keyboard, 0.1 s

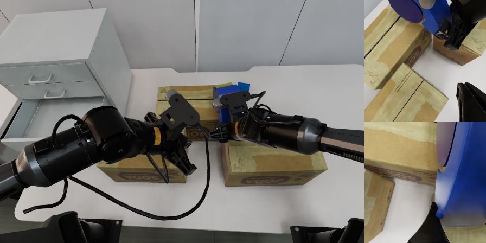R 108 528 298, -7 88 47, 98 -2 17, 58. L -23 421 207, 45 83 32, 57 1 -82, 0. Camera 705, -6 84 53, 100 8 0

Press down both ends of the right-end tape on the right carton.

R> w6 x40
